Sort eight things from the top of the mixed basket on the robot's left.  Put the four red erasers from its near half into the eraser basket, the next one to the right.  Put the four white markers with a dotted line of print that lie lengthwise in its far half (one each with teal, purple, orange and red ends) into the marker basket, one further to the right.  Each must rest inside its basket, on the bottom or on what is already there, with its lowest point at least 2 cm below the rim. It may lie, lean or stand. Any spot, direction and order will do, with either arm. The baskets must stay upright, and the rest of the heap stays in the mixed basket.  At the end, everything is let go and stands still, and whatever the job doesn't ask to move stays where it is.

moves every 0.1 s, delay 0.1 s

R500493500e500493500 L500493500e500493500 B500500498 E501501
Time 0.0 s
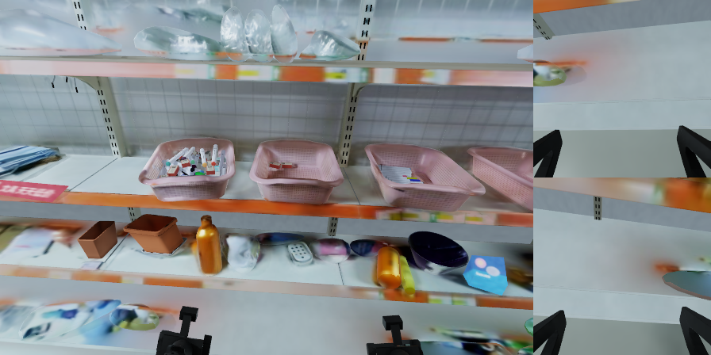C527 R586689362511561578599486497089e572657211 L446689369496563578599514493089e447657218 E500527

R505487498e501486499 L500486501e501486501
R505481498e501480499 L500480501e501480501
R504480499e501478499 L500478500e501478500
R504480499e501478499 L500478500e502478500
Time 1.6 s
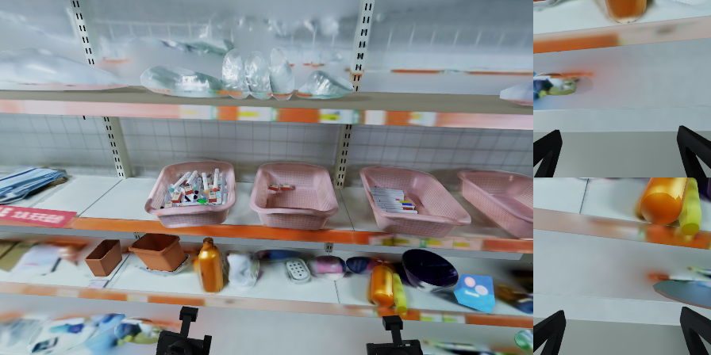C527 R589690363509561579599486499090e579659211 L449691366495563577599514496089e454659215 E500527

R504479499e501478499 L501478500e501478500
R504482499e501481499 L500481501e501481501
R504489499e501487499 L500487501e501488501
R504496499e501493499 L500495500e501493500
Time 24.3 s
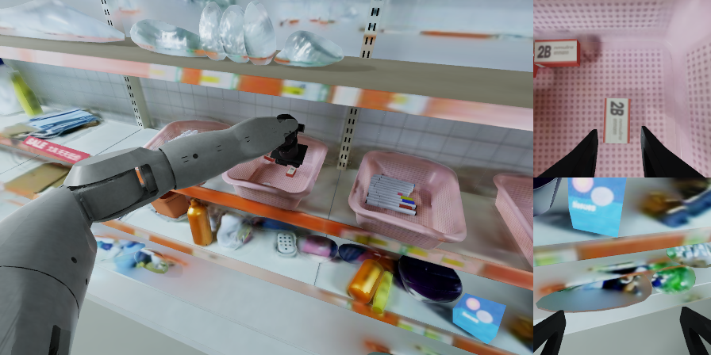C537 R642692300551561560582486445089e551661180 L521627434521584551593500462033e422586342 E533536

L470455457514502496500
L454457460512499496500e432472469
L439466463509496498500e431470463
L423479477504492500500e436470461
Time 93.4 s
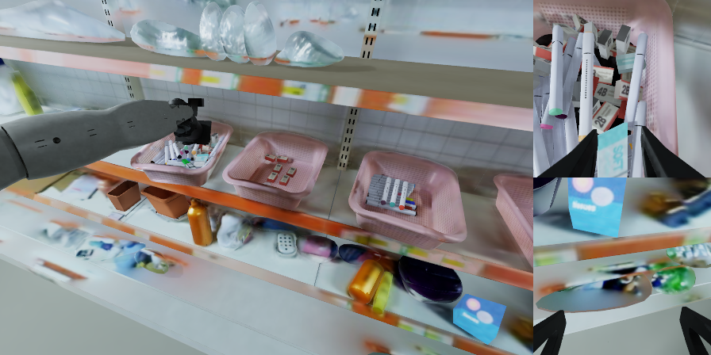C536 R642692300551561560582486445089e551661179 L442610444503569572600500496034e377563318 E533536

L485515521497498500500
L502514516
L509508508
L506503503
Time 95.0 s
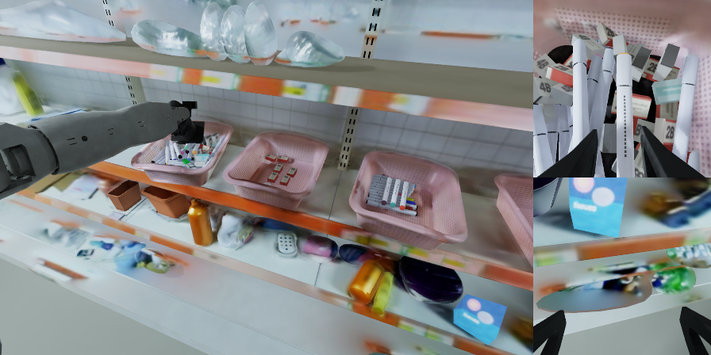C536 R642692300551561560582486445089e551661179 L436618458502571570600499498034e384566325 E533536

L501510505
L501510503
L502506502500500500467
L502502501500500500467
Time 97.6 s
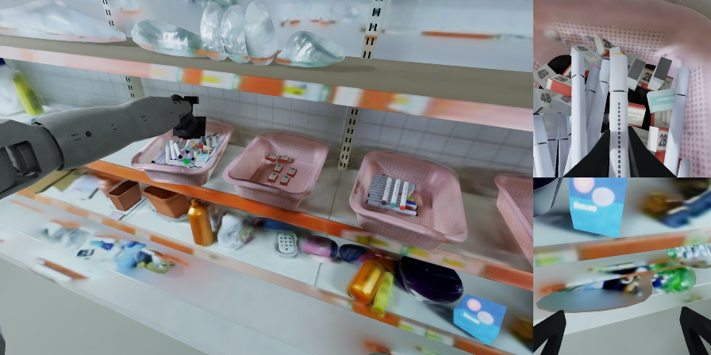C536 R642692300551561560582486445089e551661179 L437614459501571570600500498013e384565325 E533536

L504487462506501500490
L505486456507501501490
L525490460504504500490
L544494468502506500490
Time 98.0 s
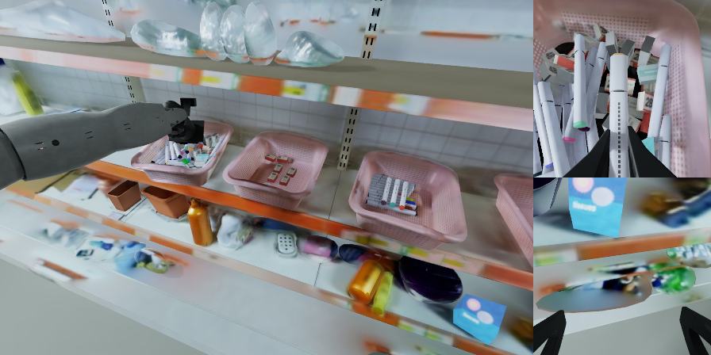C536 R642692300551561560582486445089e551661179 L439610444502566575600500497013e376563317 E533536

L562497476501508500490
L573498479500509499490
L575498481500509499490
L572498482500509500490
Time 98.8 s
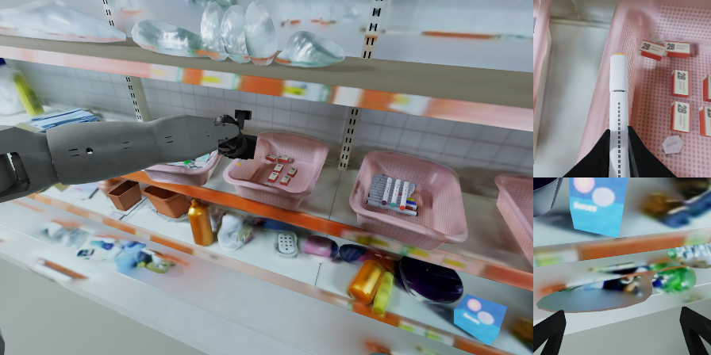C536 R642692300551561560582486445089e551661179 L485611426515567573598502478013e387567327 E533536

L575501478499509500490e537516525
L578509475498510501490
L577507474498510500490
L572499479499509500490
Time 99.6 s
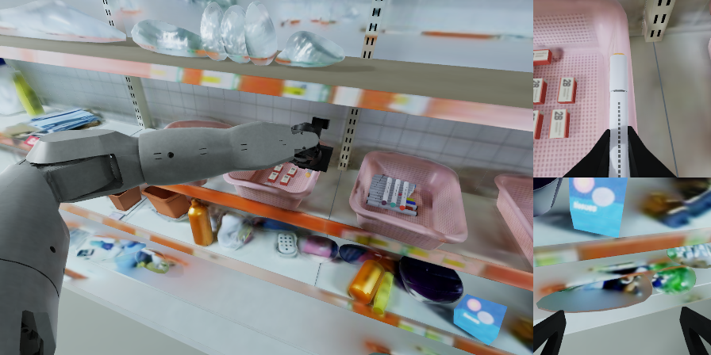C536 R642692300551561560582486445089e551661179 L537610410530568567591502458013e417575343 E533536

L570498479500508500490
L570497479500508500490
L571496479500509500490
L571496479500509500490
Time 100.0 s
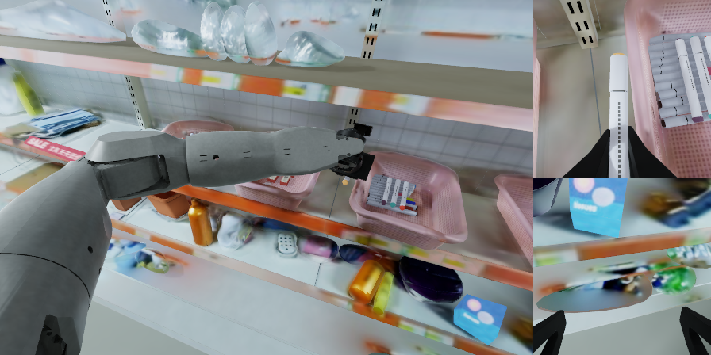C536 R642692300551561560582486445089e551661180 L563611402536569563586502449013e436578348 E533536

L571496478500509500490
L571496478500509500490
L569501482500506499490e559494501
L567506486500504499490e560494497
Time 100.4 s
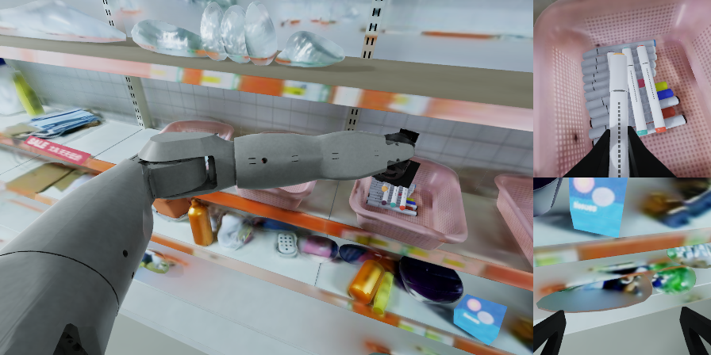C536 R642692300551561560582486445089e551661180 L588611395542569558580502440013e458579349 E533536

L553516500501498500490
L541525512501493500490
L527533519501490500490
L518541519500489501490
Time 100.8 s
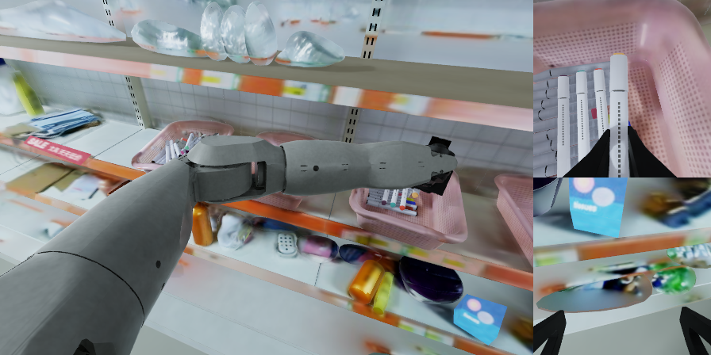C536 R642692300551561560582486445089e551661180 L607618397540568561583502444013e478580346 E533536

L511537514500492502490
L508528509500495501490
L507518501
L505512499e505497499
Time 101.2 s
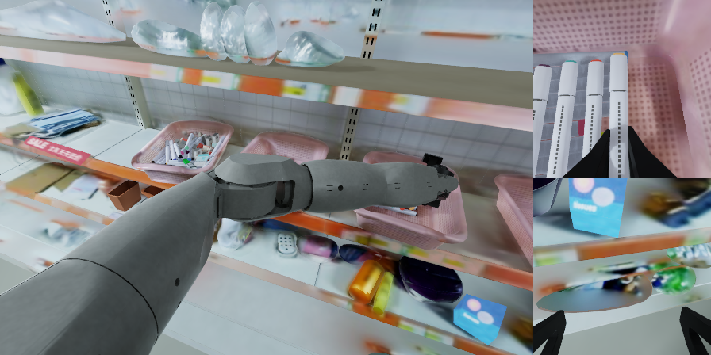C536 R642692300551561560582486445089e551661180 L610633402531570565588504453013e488585342 E533536

L503505499500500499514e502494501
L503499499500501500508
L502499499500501500506
L503498499
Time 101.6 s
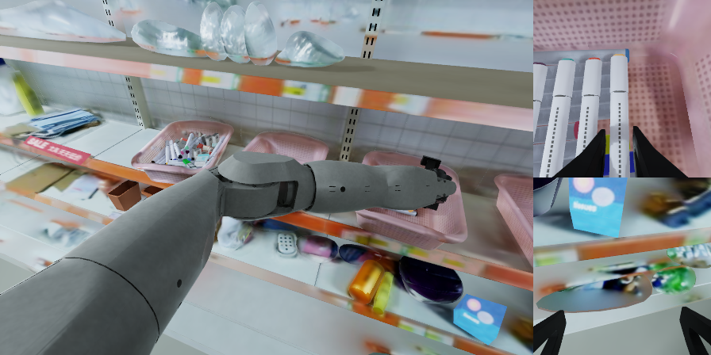C536 R642692300551561560582486445089e551661180 L610635403531569565588504453021e489584342 E533536

L503498499
L502498499
L503498498
L503497498
L503497499
L502498499
L502498498
L503498498
L502498499
L502498499
L502498499
L502497499
L502498499
L502498500
L502498500
L502498499
L502498498
L502498498
L502498499
L502498500
L502498499
L502498498
L502498498
L502499499
L501498500
L502498500
L502498499
L501485496
L500471494500502499500
L495457481499508499500
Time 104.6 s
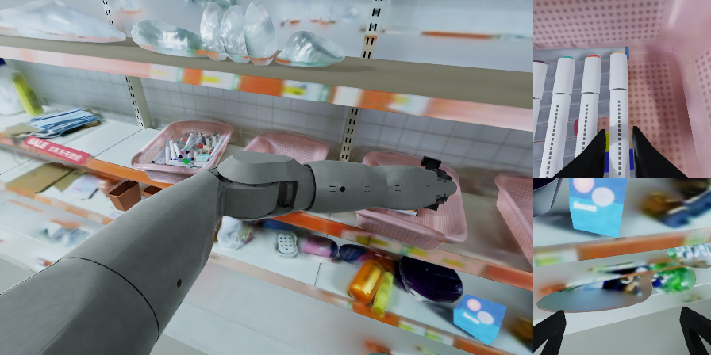C536 R642692300551561560582486445089e551661179 L610634401531570564588504452021e487583342 E533536

L488444476499513499500
L481445470499515499510
L479451467499516499510
L480465463499515499531e460476510
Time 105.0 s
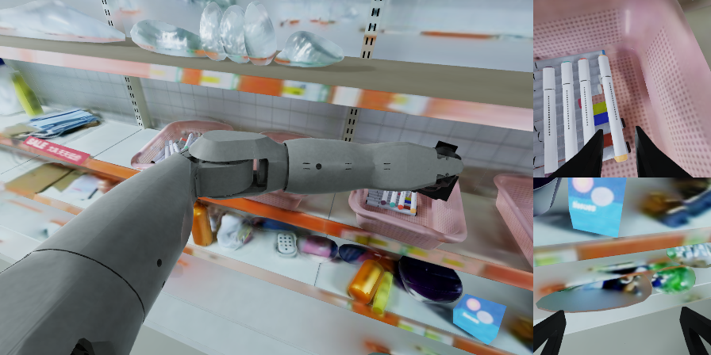C536 R642692300551561560582486445089e551661180 L606615389543571556577503437027e475575347 E533536

L483475458500514499526e466480507
L487484465501511500529
L491488473500508500517
L496493486500504500509
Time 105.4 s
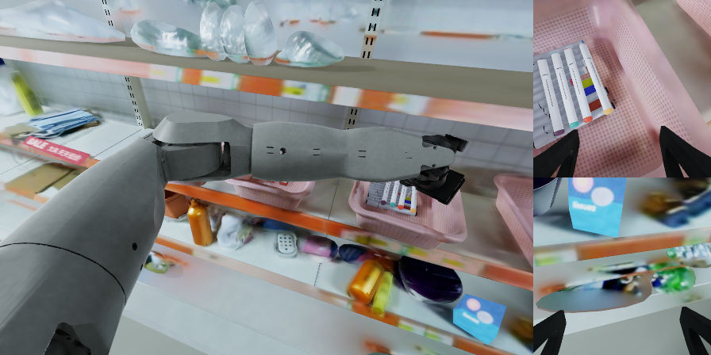C536 R642692300551561560582486445089e551661180 L600605375553571547565502424066e463569350 E533536

L498496495
hold
hold
hold
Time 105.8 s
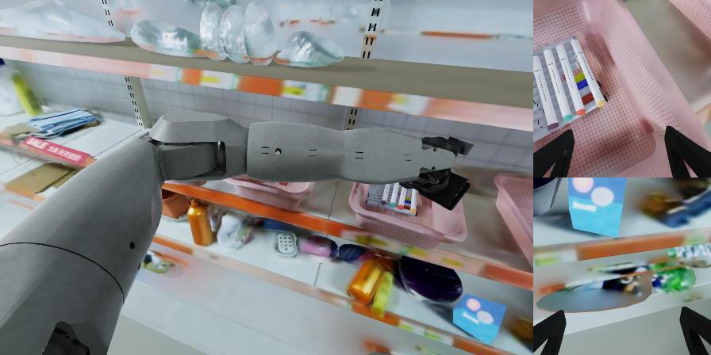C536 R642692300551561560582486445089e551661180 L599605372554571546563502422070e462569351 E533536

hold
hold
hold
hold
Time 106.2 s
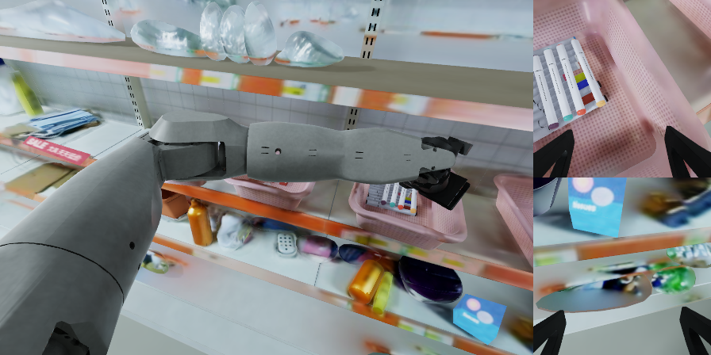C536 R642692300551561560582486445089e551661180 L599605372554571546563502422070e462569351 E533536

hold
hold
hold
hold
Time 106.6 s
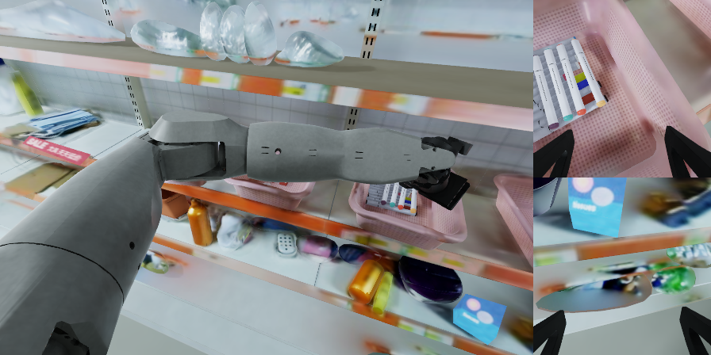C536 R642692300551561560582486445089e551661180 L599605372554571546563502422070e462569351 E533536

hold
hold
hold
hold
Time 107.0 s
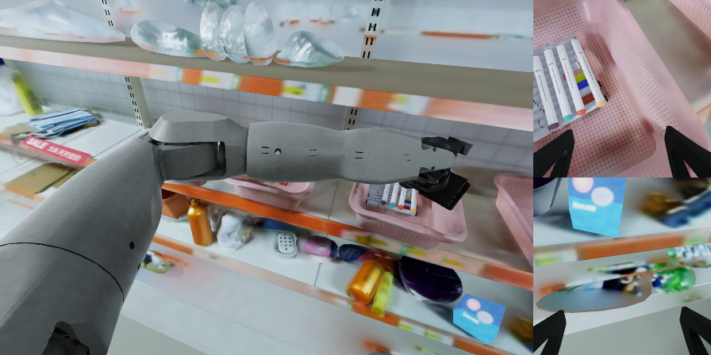C536 R642692300551561560582486445089e551661180 L599605372554571546563502422070e462569351 E533536

done
